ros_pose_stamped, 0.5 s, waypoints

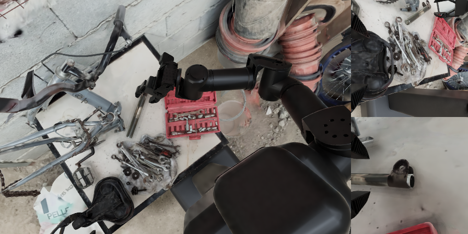R 487 32 75, 22 47 -86, -72 -51 -46, 51. L 213 458 163, 7 -77 -63, -98 5 -17, 72. Camera 219 67 965, 13 -10 -99, -60 -80 0
right_pose: {position: {x: 0.4869, y: 0.0318, z: 0.0745}, orientation: {x: -0.869, y: 0.416, z: 0.003, w: 0.268}}
right_gripper: {position: 0.0508}
left_pose: {position: {x: 0.2128, y: 0.4584, z: 0.1631}, orientation: {x: 0.594, y: -0.680, z: 0.346, w: 0.252}}
left_gripper: {position: 0.0717}

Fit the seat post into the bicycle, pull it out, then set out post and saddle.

right_pose: {position: {x: 0.4891, y: 0.0183, z: 0.1246}, orientation: {x: -0.868, y: 0.414, z: -0.001, w: 0.275}}
right_gripper: {position: 0.0516}
left_pose: {position: {x: 0.2127, y: 0.4584, z: 0.1631}, orientation: {x: 0.595, y: -0.680, z: 0.346, w: 0.253}}
left_gripper: {position: 0.0719}
